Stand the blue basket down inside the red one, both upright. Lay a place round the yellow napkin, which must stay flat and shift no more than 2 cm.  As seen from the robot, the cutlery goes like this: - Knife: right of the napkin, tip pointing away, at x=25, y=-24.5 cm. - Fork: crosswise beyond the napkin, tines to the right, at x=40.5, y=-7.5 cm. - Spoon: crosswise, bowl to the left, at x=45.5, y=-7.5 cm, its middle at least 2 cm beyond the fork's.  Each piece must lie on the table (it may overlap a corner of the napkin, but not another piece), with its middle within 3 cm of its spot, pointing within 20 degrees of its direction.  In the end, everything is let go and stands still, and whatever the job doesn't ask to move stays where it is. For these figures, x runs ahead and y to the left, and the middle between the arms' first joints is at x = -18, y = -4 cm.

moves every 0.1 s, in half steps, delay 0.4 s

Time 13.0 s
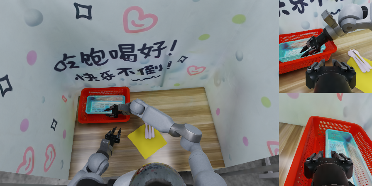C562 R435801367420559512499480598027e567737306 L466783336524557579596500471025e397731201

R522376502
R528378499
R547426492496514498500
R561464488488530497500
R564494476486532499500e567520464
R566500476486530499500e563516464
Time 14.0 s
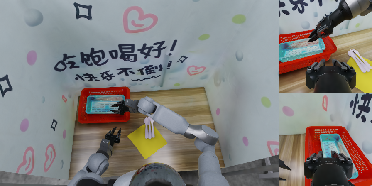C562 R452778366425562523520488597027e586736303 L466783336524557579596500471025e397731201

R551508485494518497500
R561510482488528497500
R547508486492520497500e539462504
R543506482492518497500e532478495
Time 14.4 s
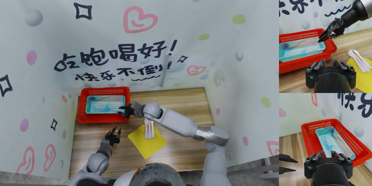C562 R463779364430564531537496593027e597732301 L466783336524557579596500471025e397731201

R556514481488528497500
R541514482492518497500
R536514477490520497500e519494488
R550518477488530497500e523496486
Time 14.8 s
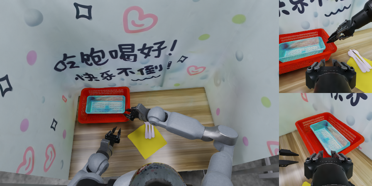C562 R474781361438568538554503584027e606726300 L466783336524557579596500471025e397731201

R552522473485532493500
R542524472483532490500
R532518477485532491500e487504507
R528516475485532491500e488492517
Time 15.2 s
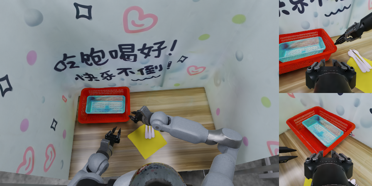C562 R483784358446573542567507574027e609727297 L466783336524557579596500471025e397731201

R534520479485530487500
R528520477485530489500
R530522477485532491500e482494518
R528524477485532491500e482486524
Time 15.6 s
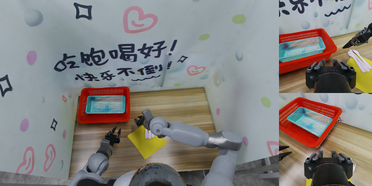C562 R495790353465582545586509550027e609729296 L466783336524557579596500471025e397731201

R531522483487528489500
R523520484489524493500
R517516486491520495500e486488517
R507510491494512497500e492474525
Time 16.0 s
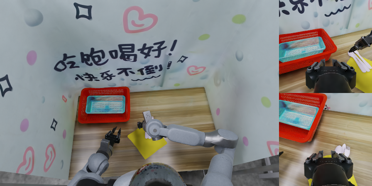C562 R501795349480589541595508530027e606729298 L466783336524557579596500471025e397731201

R508504499498508496500
R510508497496510496500
R509510493496510496500e492474523
R507510493496510496500e493464529
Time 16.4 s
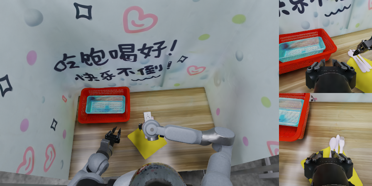C562 R506799345491593536599505513027e603728301 L466783336524557579596500471025e397731201

R510504499498508496500
R508506497496508496500
R506506495496506496500e492470523
Re494470521
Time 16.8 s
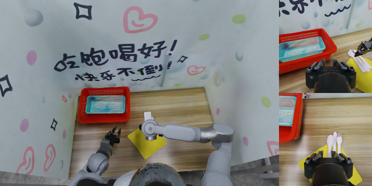C562 R509801344496594533600502505027e601724305 L466783336524557579596500471025e397731201

R501498506
hold
hold
hold
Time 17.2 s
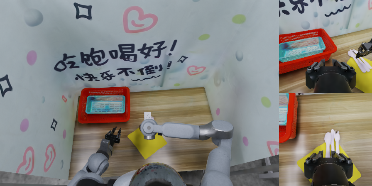C562 R510802343500595531600500500027e600720307 L466783336524557579596500471025e397731201

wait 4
R501516506500502500495
R501530510500502500495
R503534508e495488511
R502528504e495478514
R505518508
R505516506
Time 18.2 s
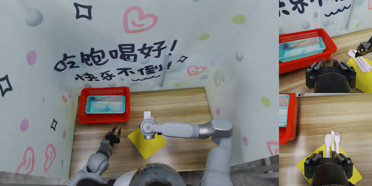C562 R510804345500595532600500500024e600718309 L466783336524557579596500471025e397731201

R502516504
R500518502e493484511
R500518500e491480513
R505512506
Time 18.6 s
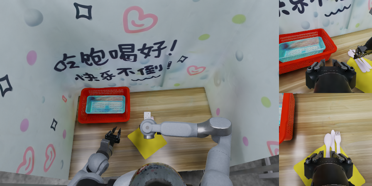C562 R510809346500595532600500499024e598717311 L466783336524557579596500471025e397731201

R504506504
R500502500
hold
hold
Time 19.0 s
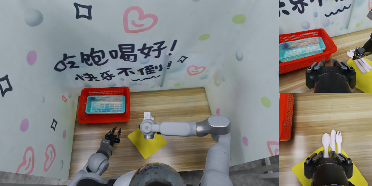C562 R510812346500595531600500500024e597715312 L466783336524557579596500471025e397731201

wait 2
R502502498500502500477
R502502498500502500477
R500500498500500500486
R500500498500500500487
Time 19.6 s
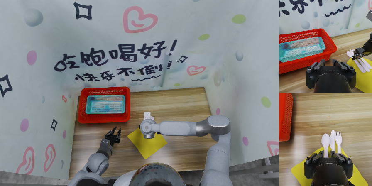C562 R510812347500595531600500500024e597715312 L466783336524557579596500471025e397731201

R500500500500500500487
R500464504
R501428508
R497440514
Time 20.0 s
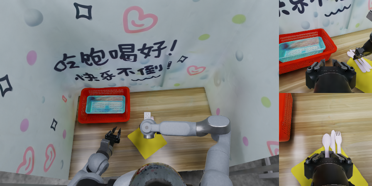C562 R510812347500595532600500499014e597715312 L466783336524557579596500471025e397731201

R497476510
hold
hold
R508500519500484500490 L500500500500502500494
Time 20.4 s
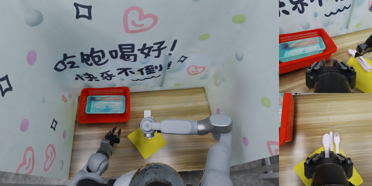C562 R510803348500595532600500499014e598712313 L466783336524557579596500471025e397731201

R512502541502468500490 L500500500500502500494
R519500552504470498490 L527510506492498497495
R516500545502474498490 L555518509486496495500e515560559
R512498539502476498490 L572514515485496493500e519566573
R516498541502476498490 L572516513486498495500
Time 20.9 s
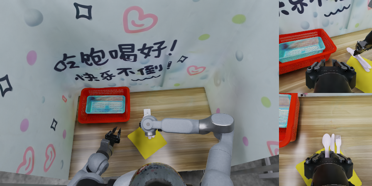C562 R510804351496595531599501512014e600709313 L466783337525556579595500470021e398734203

R514500539502476500490 L574518513485498493500
R516500539502478498490 L567518512485498493500e490534609
R514500539502476498490e497450514 L563518512486498495500e500532610
R512498543502474500490e492440519 L566518514486498497500
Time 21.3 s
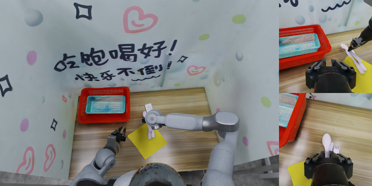C562 R511804357491595531596500529014e603705313 L476786338524563574596494474019e400742213

R516496543502476498490 L562518514486498495500
R516500541502476496490 L563520512486496495500e541532577
R510500539502474498490e483454516 L564522514484496495500e547532576
R509500537502478498490e480446518 L561518512486498495500
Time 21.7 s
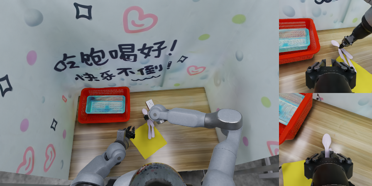C562 R513804364485595529589500546014e604699314 L490790340525570567597487478019e402750232

R516496545504476498490 L556520515488496497500
R514500543502472498490 L563526512484496495500e550518560
R515500537502478498490e471456515 L553524511486498495500e530506566
R512498543502474498490e459450518 L544522518486496501500
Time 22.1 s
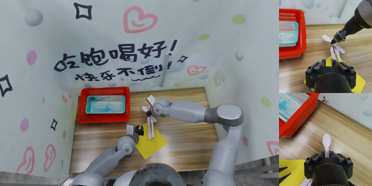C562 R515804371481595526577498563014e601689317 L505793343526577559597481483019e413758248

R517498553504464496490 L553528511482492502500
R522500562504464498490 L541518510483492508500e559502571
R520500560502466498490 L514516505482490518500e511470619
R518500561504466498490e447490517 L505508510486490521500
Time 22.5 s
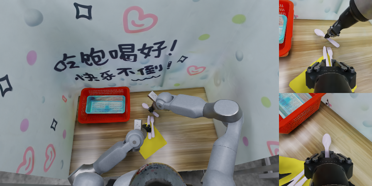C562 R516805377475595521562498578014e596683320 L515798345526582550597477488019e424761261

R518498563504464498490e447500515 L503508510488492521500
R522500560504462496490 L484510520490492525500
R517502557504468498490 L493508515492494521500e523384620
R511504537502480498490 L495506513495496513500e520428566
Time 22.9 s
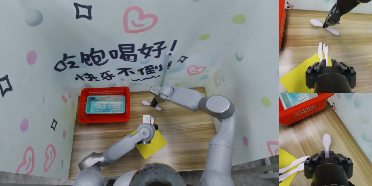C562 R518805387470594515539497592014e587680323 L524800344518590539598482498019e430754282

R508512521502490498490e494536501 L497502512499498506500
R503520514502494500490e502540498 L496504504496498504500
R497520508498498502490 Le510466525
R503516508500496500490 L500502504498498504500e509454531
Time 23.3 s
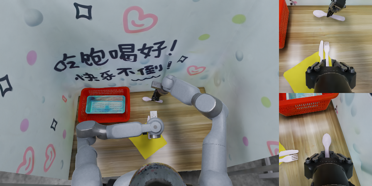C562 R521805396469595510518496598014e580682325 L523802346505594534600494503019e428732312

R499512510 L497500508
R503514506500496500490 L500502504498498502500
R500514504e498532496 L498504500e508464521
R501514506500496500490e500532496 L500502502498498502500e511452529
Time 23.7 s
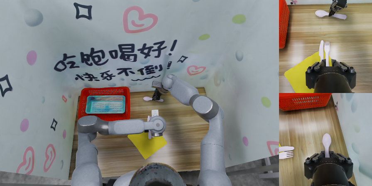C562 R522809399469595509513495599014e578689325 L523802347501595532600498504019e431725317

R494508503 L497498508
R500502504 L500500504
Le503480510
Le503478512
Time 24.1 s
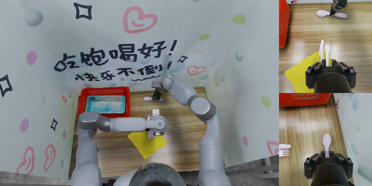C562 R522812399469595508510495599014e576692325 L523802346499595530600499505019e432720321

L498500504
hold
hold
hold
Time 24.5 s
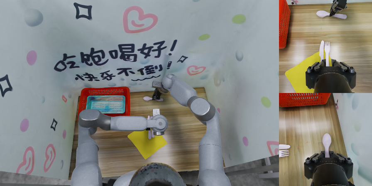C562 R522812400469595508510495599014e576694324 L523802347499595530600499505019e433717322

hold
hold
hold
R500500500500500500521 L496512502
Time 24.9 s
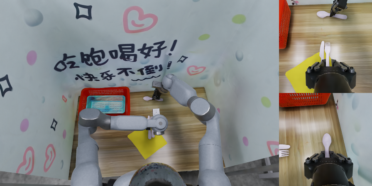C562 R522812400469595508510495599014e576694324 L523802347499595530600500505019e433716323

R500500500500500500521 L492526505500496500500
R504470500500500500517 L490530505e505480510
R510438499500500500505 L492526505e507470515
R511444505e536470497 L495510511
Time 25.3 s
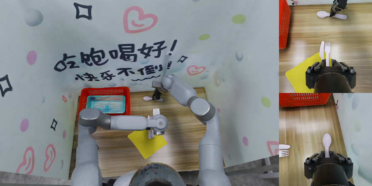C562 R522812400469595508510495599016e577693324 L523803347499595530600499505019e433715323

R532460501e549482491 L498510504
R547466488 L500512502
R563462490 L500514502e511476511
R566458494 L500514502e513470515
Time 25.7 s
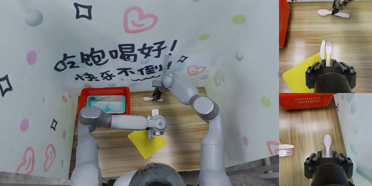C562 R523806399470595508509495599034e580689324 L522807348498595530600500507019e434713324

R563462490 L499508508
R563468490e558482477 L498510504
R542478494e541492482 L500508500
R530480495 L500506500e509484507
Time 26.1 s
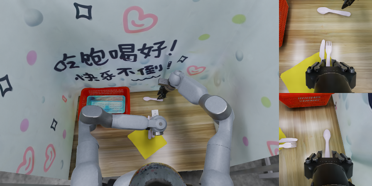C562 R532799398469595508510495599034e590685322 L522810348498595530600499507019e435711325

R528480495 L500506500e509482507
R534478499 L498502504
R530482499
R524488498 L502502500
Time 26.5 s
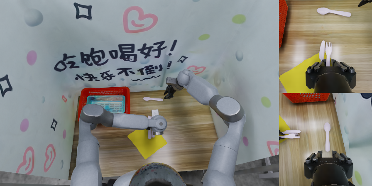C562 R543795395469595507509496599034e600681318 L522812348498595530600499507019e436709326

R520490500
R518490500
R518490498 L500502500
R518490498 Le504490504
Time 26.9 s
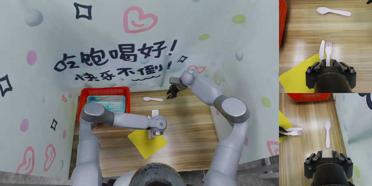C562 R548792395469595507510495599034e603679317 L522812349498595530600500507019e437707327

R518490500 L500504500e504490504
R512492501
R508496501
R504498502
